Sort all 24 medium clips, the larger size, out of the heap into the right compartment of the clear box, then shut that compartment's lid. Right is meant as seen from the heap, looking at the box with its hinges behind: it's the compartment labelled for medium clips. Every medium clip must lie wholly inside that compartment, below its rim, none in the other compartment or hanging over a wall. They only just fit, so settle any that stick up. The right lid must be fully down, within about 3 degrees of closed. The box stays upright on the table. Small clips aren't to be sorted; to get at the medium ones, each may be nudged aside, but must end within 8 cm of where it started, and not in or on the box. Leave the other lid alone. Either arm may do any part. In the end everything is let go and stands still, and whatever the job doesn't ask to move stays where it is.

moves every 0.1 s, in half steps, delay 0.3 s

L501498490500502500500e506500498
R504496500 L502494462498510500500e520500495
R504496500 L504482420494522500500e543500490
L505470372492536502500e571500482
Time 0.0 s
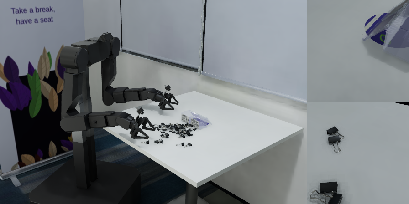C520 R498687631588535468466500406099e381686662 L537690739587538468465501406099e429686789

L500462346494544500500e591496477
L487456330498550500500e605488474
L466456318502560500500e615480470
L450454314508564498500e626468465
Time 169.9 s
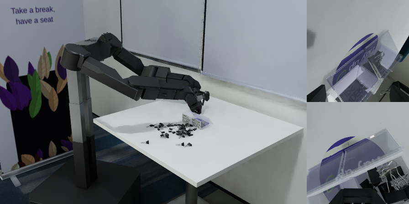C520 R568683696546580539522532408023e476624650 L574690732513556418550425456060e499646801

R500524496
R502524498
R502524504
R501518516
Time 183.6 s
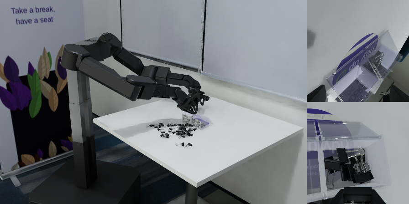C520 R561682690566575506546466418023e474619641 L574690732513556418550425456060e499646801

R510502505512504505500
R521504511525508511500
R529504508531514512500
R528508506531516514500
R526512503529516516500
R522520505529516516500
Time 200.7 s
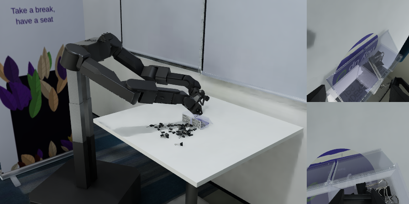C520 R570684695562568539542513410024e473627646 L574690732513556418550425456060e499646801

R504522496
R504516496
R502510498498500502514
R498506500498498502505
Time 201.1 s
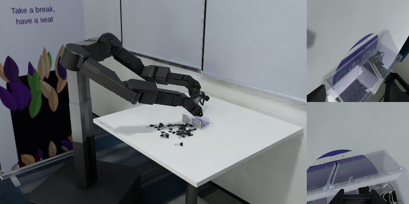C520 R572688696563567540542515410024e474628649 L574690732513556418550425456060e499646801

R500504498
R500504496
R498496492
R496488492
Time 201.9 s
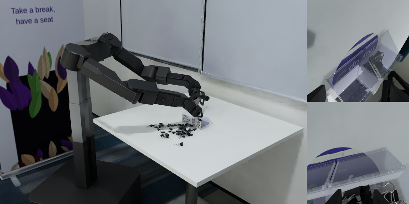C520 R571688696561568540542515410029e474628648 L574690732513556418550425456060e499646801

R464460462502500504500
R472474457500502508513
R471486449497504514513
R473490437495508516507
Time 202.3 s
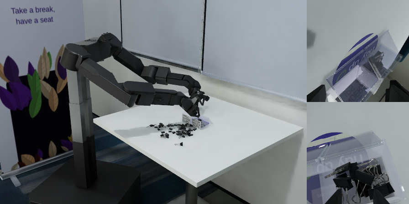C520 R565684688559572537539514409029e470628638 L574690732513556418550425456060e499646801

R487486449496506508500
R489484447496506506500
R479488443495508512500
R474488431493508514500
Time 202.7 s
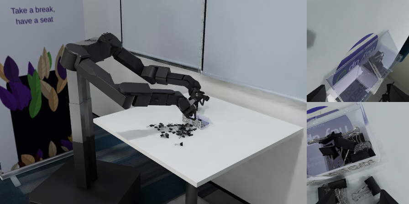C520 R558685678552579532534516407041e465627630 L574690732513556418550425456060e499646801

R487486445494506508500
R489484447494508508500
R477492443493508514500
R474492433493508514500
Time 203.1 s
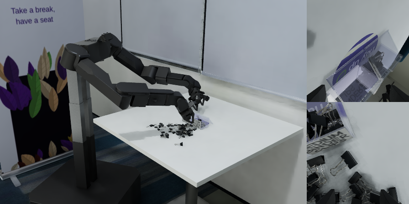C520 R553686667545585527527516405041e463625625 L574690732513556418550425456060e499646801

R485490443494508506500
R485490443492510508500
R475494443491508515500
R474492431491510515500
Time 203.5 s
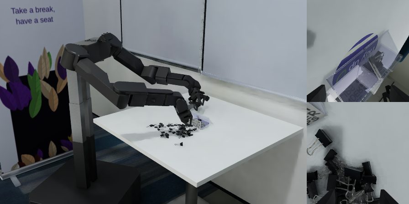C520 R549686657537590521520514403041e460622621 L574690732513556418550425456060e499646801

R485490445492508508500
R487492447492510508500
R483494447491510515500
R485492445491510513500
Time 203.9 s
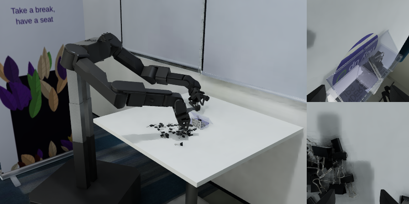C520 R544687647529595514513510401041e458620618 L574690732513556418550425456060e499646801

R489490443490512509500
R494492460494508504500
R496500470496504502500
R496502472496504504500
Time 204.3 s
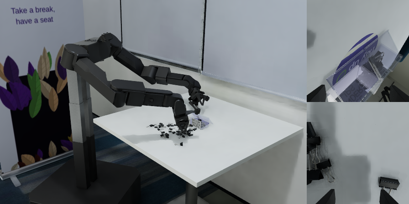C520 R540688639520598507507506400041e458618616 L574690732513556418550425456060e499646801

R494506470494506504500
R497504474494504502500
R497502480496502504500
R497504478496504504500
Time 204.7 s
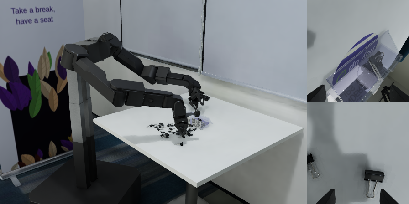C520 R538689635517598504503504400041e457618616 L574690732513556418550425456060e499646801

R499504476496504502500
R499502482496502502500
R499500488
R502498494
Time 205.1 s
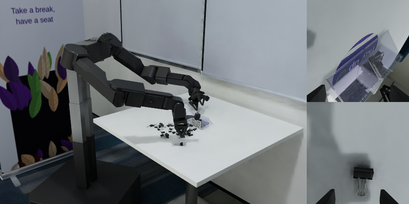C520 R537691631514599502500502400041e458618616 L574690732513556418550425456060e499646801

R502496496
R502496496
R502496496
R502496498
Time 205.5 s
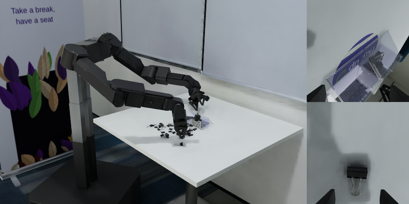C520 R537691630513599501500501400041e458618616 L574690732513556418550425456060e499646801

R502496498
R504496498
R504496498
R504496498
R502496502
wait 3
R496520506500508500500
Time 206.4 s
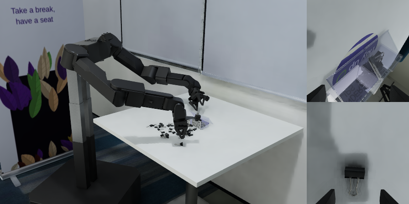C520 R537691629513599501500501400041e458618616 L574690732513556418550425456060e499646801

R492534508500512500500
R489536513500508500500
R489542511
R492540508
R496534504
R494530498
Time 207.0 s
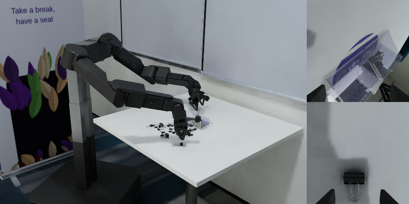C520 R538693630515599498493499400041e458619617 L574690732513556418550425456060e499646801

R492524494
R490518497
R492516498
R492514500
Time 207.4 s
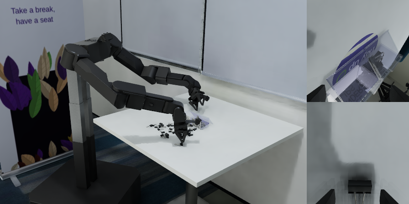C520 R538697631515599499494500400041e459621619 L574690732513556418550425456060e499646801

R490514501
R490514501
R492512500
R496506498
R500506498
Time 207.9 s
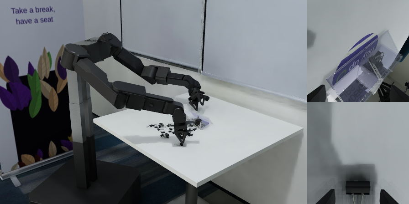C520 R537698631514599499493500400041e459621619 L574690732513556418550425456060e499646801

R502512496
R500516498
R500516502
R500512504
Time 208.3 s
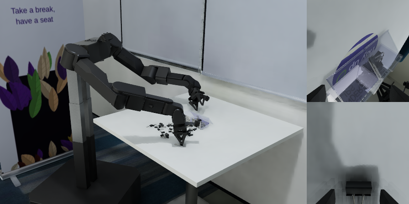C520 R537699630515599499493500400041e459622619 L574690732513556418550425456060e499646801

R502510502
R500508500
R498506500
R498504500500500502479
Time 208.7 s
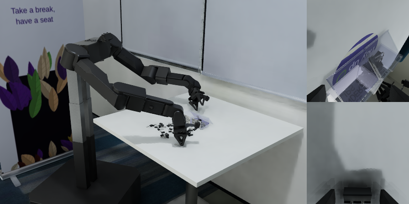C520 R538702630514599499493500400041e459623620 L574690732513556418550425456060e499646801

R500502500500500502479
R500500502500500500490
hold
hold
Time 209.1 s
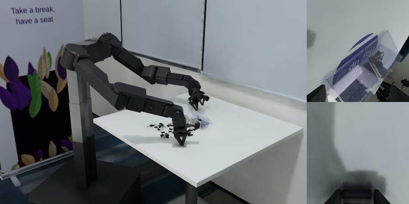C520 R538702630514599499493500400026e460623620 L574690732513556418550425456060e499646801

hold
R498490502502500500507
R496480502
R505452522500492492500
R514426535499484484500
R523434553499476480500
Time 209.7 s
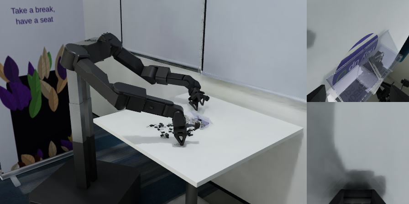C520 R537702632513599499494500400023e459623620 L574690732513556418550425456060e499646801

R536446564497476476500
R529468560497480482500
R526474569497478484500
R532470572497476480500
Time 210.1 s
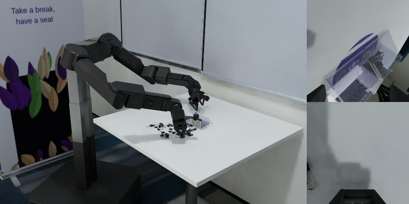C520 R539694639522598500504499400023e458621618 L574690732513556418550425456060e499646801

R528470569497478480500
R530468566495478480500
R532466568493478480500
R530466566495480480500
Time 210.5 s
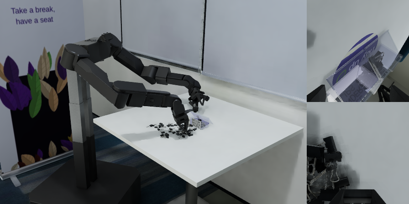C520 R544691651534594501518495402023e460621620 L574690732513556418550425456060e499646801

R530466570495480480500
R530468566491480480500
R527470563491480480500
R528468565493480480500
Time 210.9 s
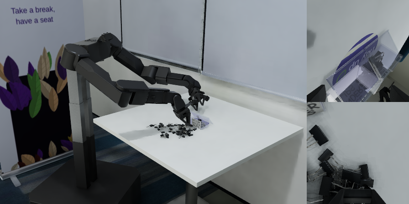C520 R549687663546589503530488405023e464621624 L574690732513556418550425456060e499646801

R527470557491484482500
R525472551491486484500
R522474543495488486500
R521482525495492490500
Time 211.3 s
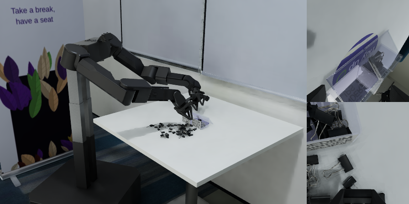C520 R554684676557582504541476412023e468621630 L574690732513556418550425456060e499646801

R523488513496496492500
R523490511496498492500
R521490509496498494500
R518492507498498496500
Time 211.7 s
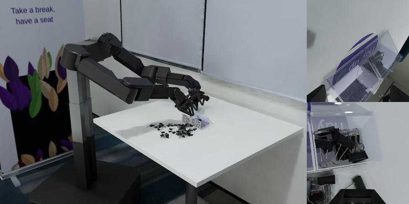C520 R557682684562578506545471416023e470620634 L574690732513556418550425456060e499646801

R520490503498498494500
R518490503496498494500
R516492505496498494500
R514488503
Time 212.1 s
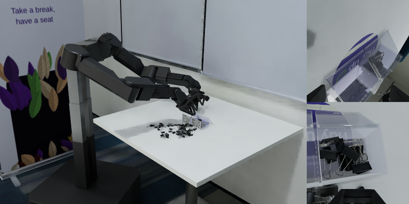C520 R559683687564577507546469417023e472620637 L574690732513556418550425456060e499646801

R510488497
R508490494
R508488494
R508488494
